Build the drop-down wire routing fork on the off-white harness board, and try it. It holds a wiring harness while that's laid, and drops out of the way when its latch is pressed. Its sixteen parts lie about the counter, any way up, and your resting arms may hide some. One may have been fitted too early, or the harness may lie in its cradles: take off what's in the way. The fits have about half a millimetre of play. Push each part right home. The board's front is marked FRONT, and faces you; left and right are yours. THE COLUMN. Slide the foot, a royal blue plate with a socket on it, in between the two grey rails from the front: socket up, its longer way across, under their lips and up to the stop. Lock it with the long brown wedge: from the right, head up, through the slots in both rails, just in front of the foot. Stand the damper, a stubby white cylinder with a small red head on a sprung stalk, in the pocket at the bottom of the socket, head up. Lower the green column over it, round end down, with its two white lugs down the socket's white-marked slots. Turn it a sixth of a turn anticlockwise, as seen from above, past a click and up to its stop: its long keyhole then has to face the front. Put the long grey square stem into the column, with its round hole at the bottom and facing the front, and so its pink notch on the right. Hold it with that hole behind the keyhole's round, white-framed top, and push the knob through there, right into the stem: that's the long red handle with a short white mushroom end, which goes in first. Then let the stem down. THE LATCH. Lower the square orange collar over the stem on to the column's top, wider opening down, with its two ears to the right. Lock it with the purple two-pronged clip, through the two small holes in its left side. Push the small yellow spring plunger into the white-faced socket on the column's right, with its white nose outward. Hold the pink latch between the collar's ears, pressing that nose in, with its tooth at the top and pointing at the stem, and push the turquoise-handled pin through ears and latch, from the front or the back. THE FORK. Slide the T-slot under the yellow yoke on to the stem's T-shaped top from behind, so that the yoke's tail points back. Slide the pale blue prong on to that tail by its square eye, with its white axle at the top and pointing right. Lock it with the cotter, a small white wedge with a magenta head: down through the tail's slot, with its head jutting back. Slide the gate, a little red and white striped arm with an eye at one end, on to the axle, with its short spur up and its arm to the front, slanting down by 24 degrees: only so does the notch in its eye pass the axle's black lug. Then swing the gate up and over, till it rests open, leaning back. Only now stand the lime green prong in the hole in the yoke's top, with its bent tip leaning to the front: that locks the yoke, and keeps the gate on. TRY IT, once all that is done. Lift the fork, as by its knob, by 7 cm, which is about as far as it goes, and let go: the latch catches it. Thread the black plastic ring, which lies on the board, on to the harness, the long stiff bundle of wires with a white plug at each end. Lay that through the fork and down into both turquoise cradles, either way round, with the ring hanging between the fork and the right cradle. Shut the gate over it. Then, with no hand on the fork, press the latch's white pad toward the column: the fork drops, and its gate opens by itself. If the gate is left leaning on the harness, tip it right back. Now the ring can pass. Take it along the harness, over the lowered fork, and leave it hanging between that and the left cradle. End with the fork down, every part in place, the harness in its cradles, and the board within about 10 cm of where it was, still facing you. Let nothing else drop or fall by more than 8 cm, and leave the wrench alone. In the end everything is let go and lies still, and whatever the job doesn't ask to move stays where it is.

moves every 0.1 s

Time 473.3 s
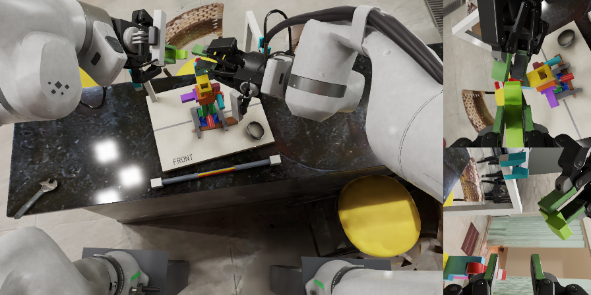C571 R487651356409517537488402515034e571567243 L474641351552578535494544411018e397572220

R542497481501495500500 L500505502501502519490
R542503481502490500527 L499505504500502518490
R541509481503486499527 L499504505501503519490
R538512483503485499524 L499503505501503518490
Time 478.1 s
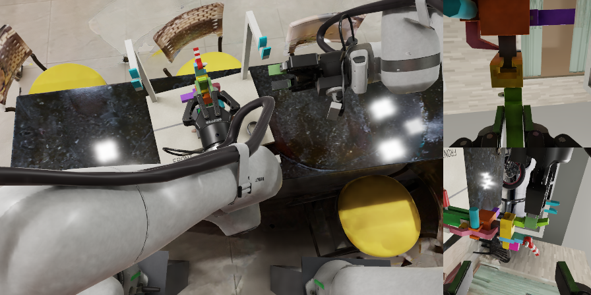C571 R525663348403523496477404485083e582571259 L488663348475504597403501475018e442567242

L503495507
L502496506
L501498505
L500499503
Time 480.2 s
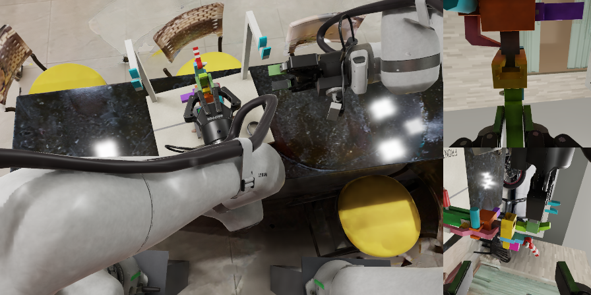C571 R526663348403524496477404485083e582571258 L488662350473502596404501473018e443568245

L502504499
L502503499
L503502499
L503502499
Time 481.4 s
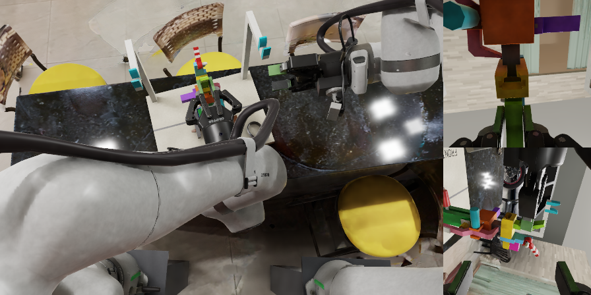C571 R526663348403524496477404485083e582571258 L489665349473502596404500473018e444568249

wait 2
L500503500
L500506500
L500506500
L500508500
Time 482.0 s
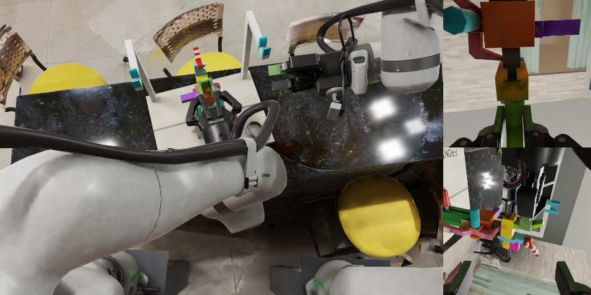C571 R526663348403524496477404485083e582571258 L489666349473502596404500473018e445569250

L500509500
L500508500
L500506500
L500504500
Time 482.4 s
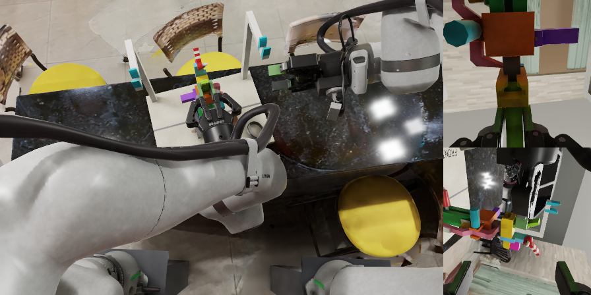C571 R526663348403524496477404485083e582571258 L489668349473502596404500473018e445569252

hold
hold
hold
hold
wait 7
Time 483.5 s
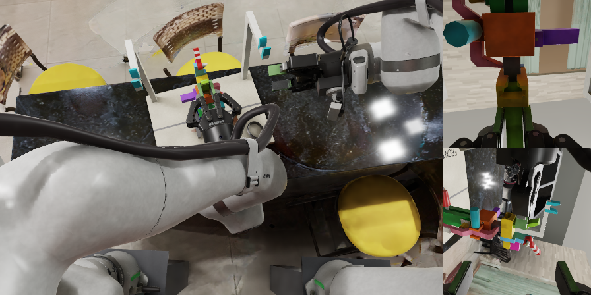C571 R526663348403524496477404485083e582571258 L489668349473502596404501473018e445569252

L500502500499500500530
L500502500499500500530
L500502500499500500530
L500499501499500500521
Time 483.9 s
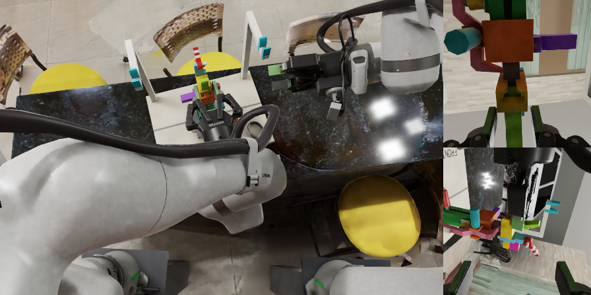C571 R526663348403524496477404485083e582571258 L489669349473503596404500473039e446570253

L501496501500500500513
L501495501
L501495501
L500496500
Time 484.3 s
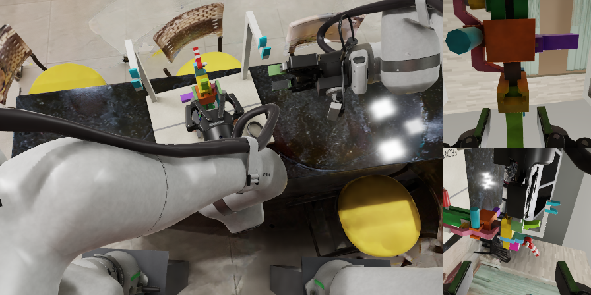C571 R526663348403524496477404485083e582571258 L489669349473503596404501473048e446570253

L500497500
L499497500
L499497500
L499497499
L499498499
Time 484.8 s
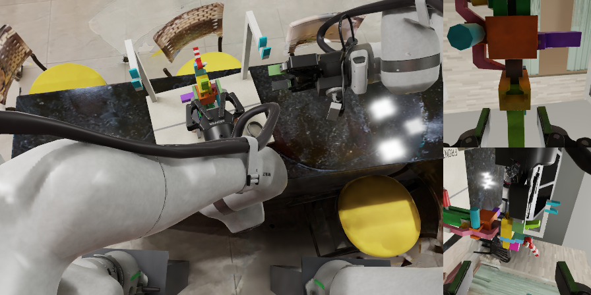C571 R526663348403524496477404485083e582571258 L489668349473503596404501473048e445569252

L498502502496500500500
L497506505491500499500
L495508508488500498500
L493507510487499497500
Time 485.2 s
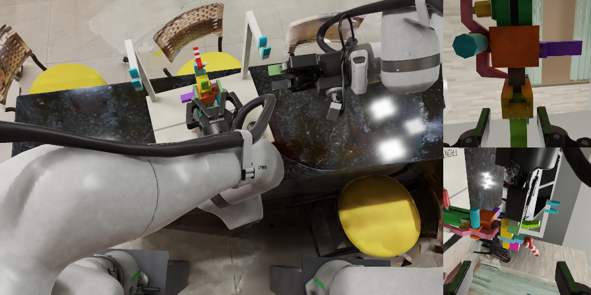C571 R526663348403524496477404485083e582571258 L490671351475512596403501475048e444568250

L494503508491498498500
L495503507492498498500
L497506506491498498500
L497508506491498498500
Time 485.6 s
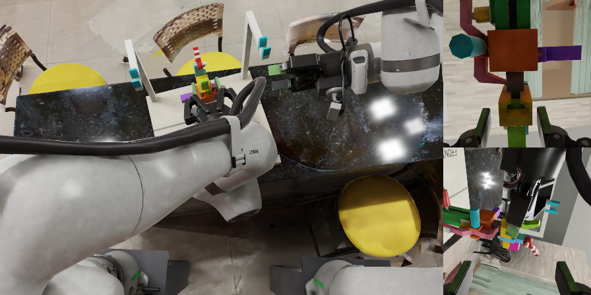C571 R526663348403524496477404485083e582571258 L489672353475521595403501475048e442567246

L496508505493498499500
L497509503496498499500
L497510501
L498509501
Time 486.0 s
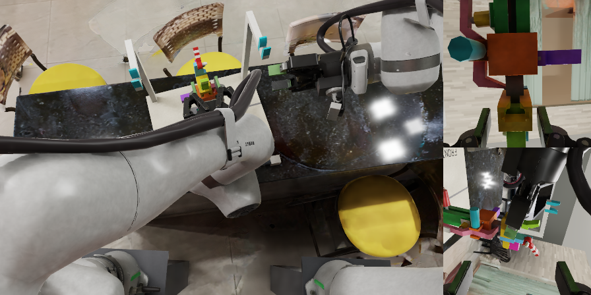C571 R526663348403524496477404485083e582571258 L488673354475524594403501474048e442567246

L498509501
L498509501
L498509501
L498509501
L498508501
L499506501
L500503501
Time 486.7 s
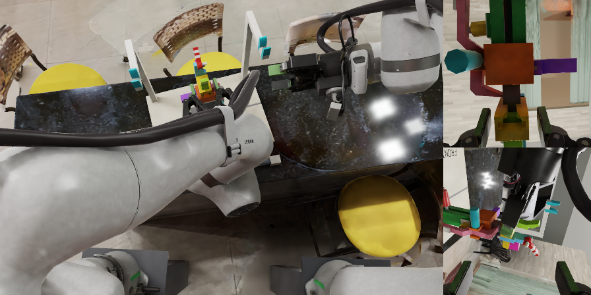C571 R526663348403524496477404485083e582571258 L488675354474526593404500473048e442568247

hold
L501498501
L501497500
L500497499
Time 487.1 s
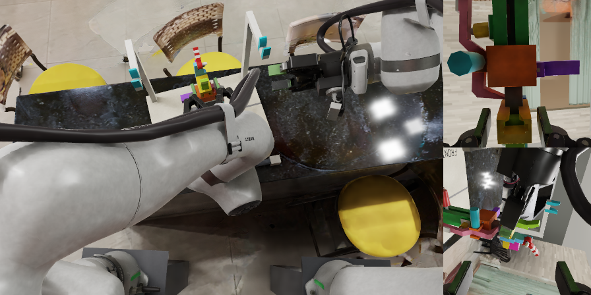C571 R526663348403524496477404485083e582571258 L488675354474526593404501473048e442568248

L500498499
L500498499
hold
hold
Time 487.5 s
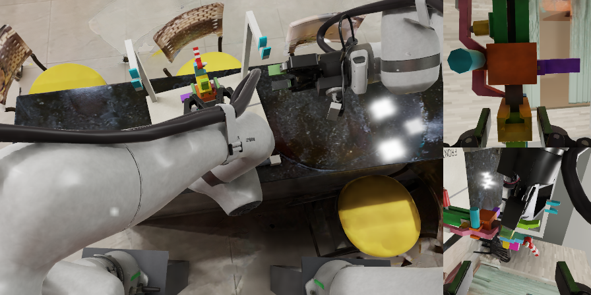C571 R526663348403524496477404485083e582571258 L488675354474525593404501473048e442568248

hold
hold
hold
L499500499500500500460
L499500499500500500460
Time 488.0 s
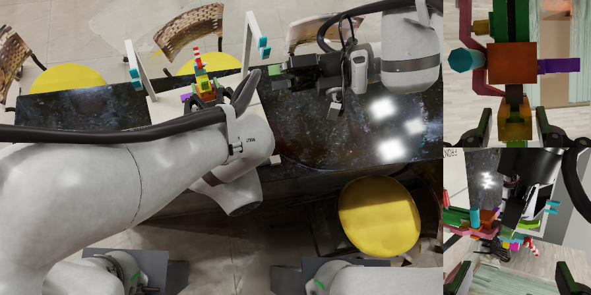C571 R526663348403524496477404485083e582571258 L488675354474525593404501473041e442568248

L499500499500500500460
L499500499500500500464
L499500499500500500469
L499500499500500500469
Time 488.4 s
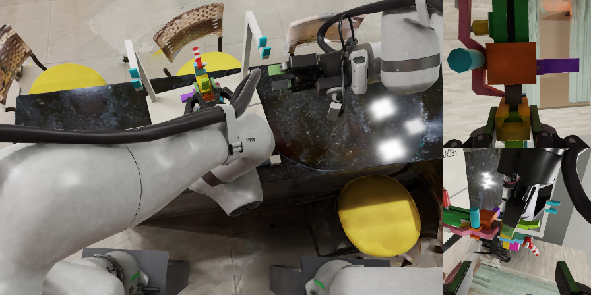C571 R526663348403524496477404485083e582571258 L488675354474525593404501473031e442568248

L499500499500500500469
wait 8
L500492500
L500484500
L500476500
L501468501
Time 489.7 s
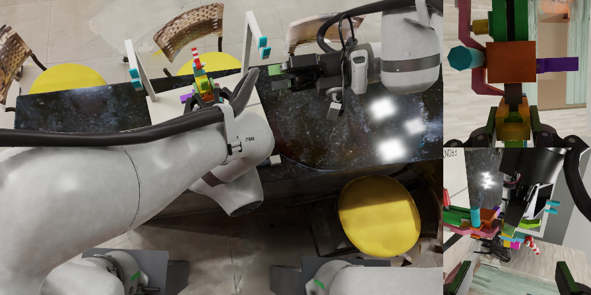C571 R526663348403524496477404485083e582571258 L488674353473527592404502471031e442567246

L502460502
L501455503
L501453503502502502490
L501453503503502502490
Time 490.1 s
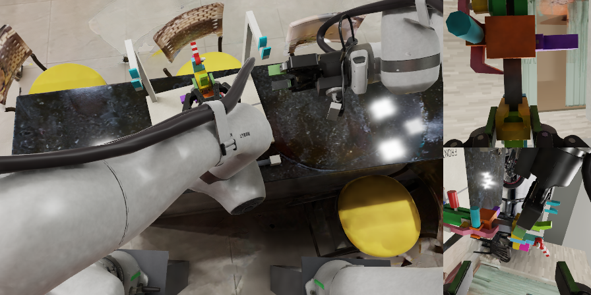C571 R526663348403524496477404485083e582571258 L488668353473528592404502471031e440566240

L501457503503502502490
L502461503502502502490
L502468503502502502490
L502473504502502502490
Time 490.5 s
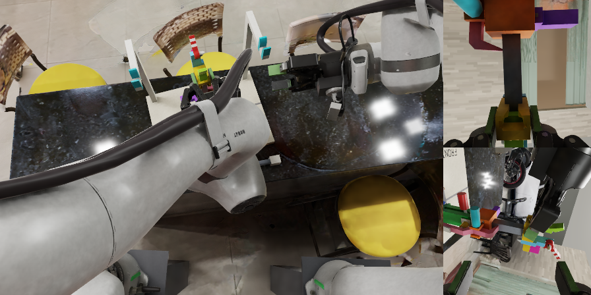C571 R526663348403524496477404485083e582571258 L487663353473528592404502471031e439566234

L502477504502502502490
L502478504502502502490
L502479504502502502490
L503479504502502502490
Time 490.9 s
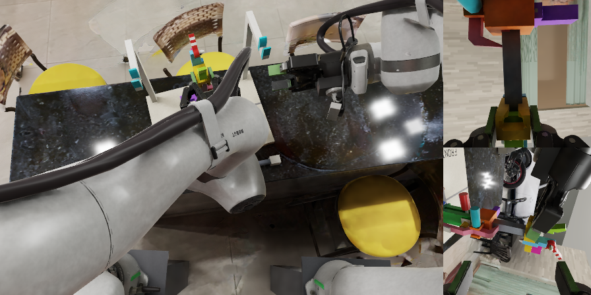C571 R526663348403524496477404485083e582571258 L487661353473527592404502472031e438566233

L503480503502502502490
L503486502
L502493502
L501499502
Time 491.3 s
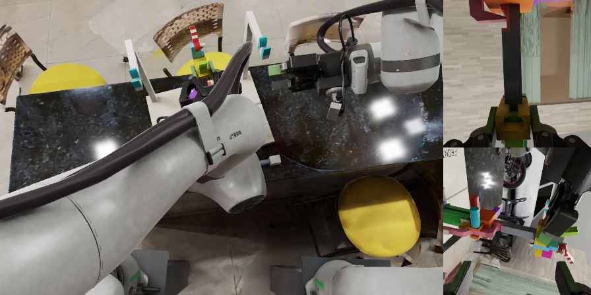C571 R526663348403524496477404485083e582571258 L488656354474525593404501473031e437566230

L500504502
L500504502
L500504501
L500504501
L500504501
L500504501
L500503501
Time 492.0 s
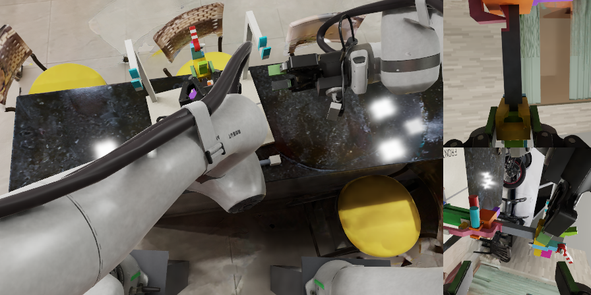C571 R526663348403524496477404485083e582571258 L488657354474525593404500473031e437566230

L501502501
hold
hold
hold
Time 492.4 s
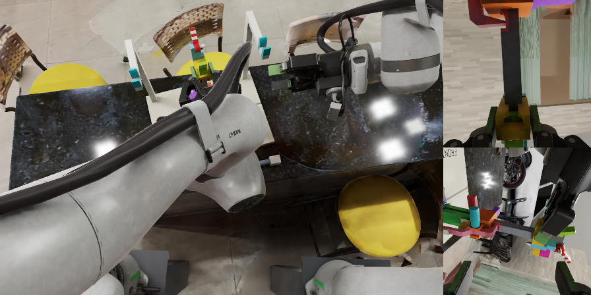C571 R526663348403524496477404485083e582571258 L488657354474526593404500473031e437566230

hold
L501499501
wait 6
L500499501501499500514
L500499501501499500512
L500500501501499500512
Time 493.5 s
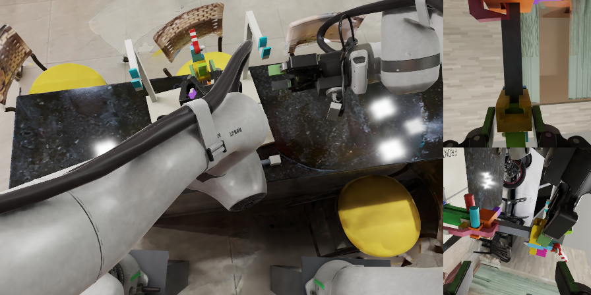C571 R526663348403524496477404485083e582571258 L488656355473525593404501472040e437566231

L501503499500500500506
L500508496
L499509496
L499509496
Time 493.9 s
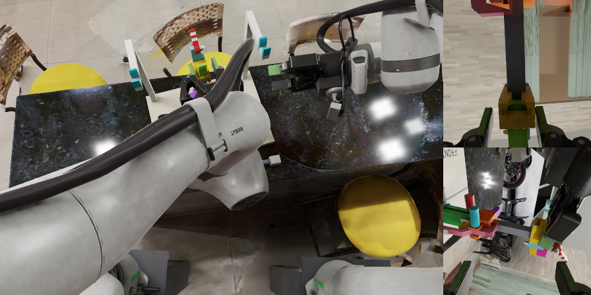C571 R526663348403524496477404485083e582571258 L488656355473524593404501472043e437566231

L499507497
L499505497
L499502498
hold
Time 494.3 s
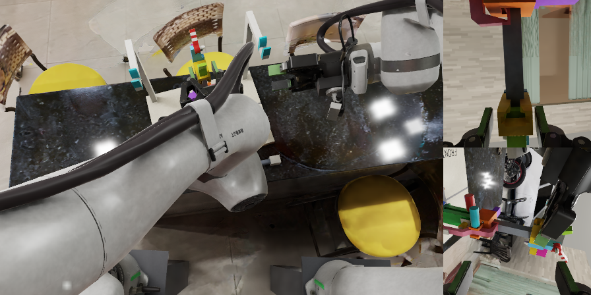C571 R526663348403524496477404485083e582571258 L488657354473525593404500473043e437566231

L501487493
L503475487
L504467479500500499500
L505462473499500498500
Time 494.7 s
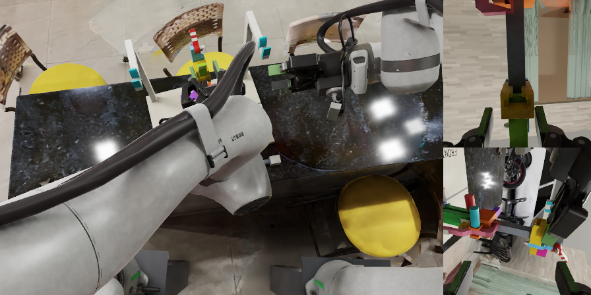C571 R526663348403524496477404485083e582571258 L489653351473525593404502472043e436566227

L504472471496499493500
L502484471494498488500
L499498474492497485500
L499508477491496483500
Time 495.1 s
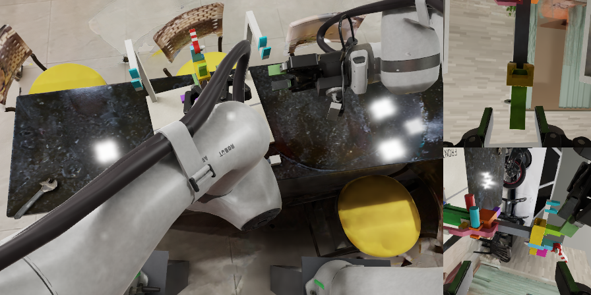C571 R526663348403524496477404485083e582571258 L491649344473531591406512468043e432567218

L499517478490495482500
L501522478490494480500
L501528478489493478500
L501531478489492476500
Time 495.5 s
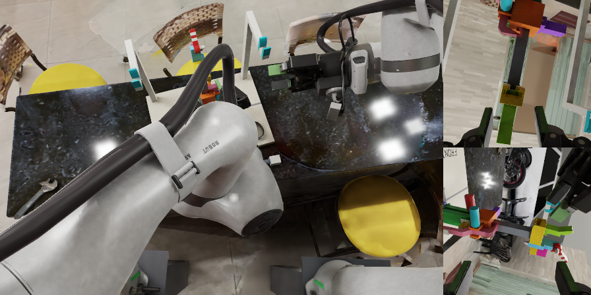C571 R526663348403524496477404485083e582571258 L491656338473544586412525460043e431567216

L500534479488491476500
L500536480488490476500
L500538481488489476500
L500541482487488477500
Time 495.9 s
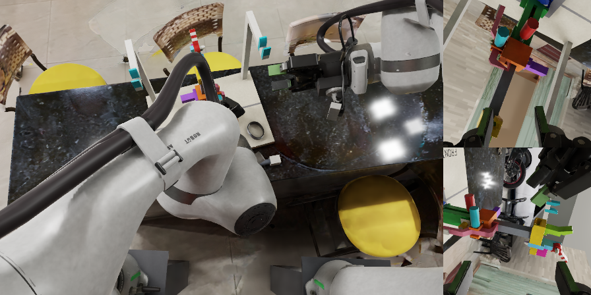C571 R526663348403524496477404485083e582571258 L490667332475557578424539447043e430567217

L501544483486487477500
L501547484485486478500
L501546484485486478495
L502545484484485479495
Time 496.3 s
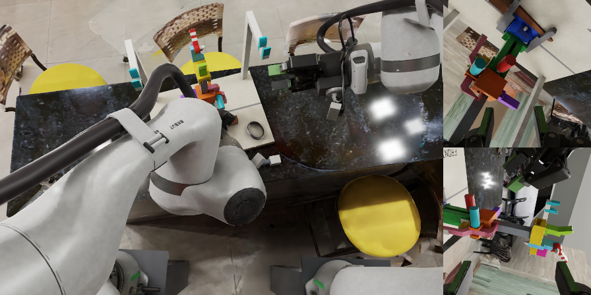C571 R526663348403524496477404485083e582571258 L488680327477571567442545432040e430566222

L501542484484485479500
L501539484484484480500
L499535484484484481500
L499532483484483481500
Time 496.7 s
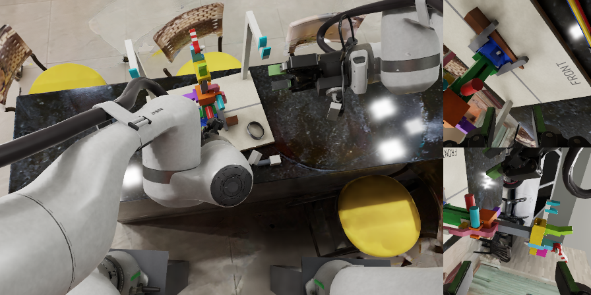C571 R526663348403524496477404485083e582571258 L486692322480584551462542418038e431566227

L498528483483483482500
L498525482483483482500
L497522481483484483500
L496519481484484484500
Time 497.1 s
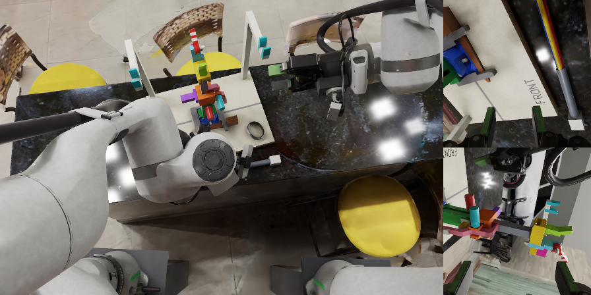C571 R526663348403524496477404485083e582571258 L483701316485593533485531406038e430565231

L495518482484485485500
L494517482484485486500
L495518484484484487500
L496518487484484487500
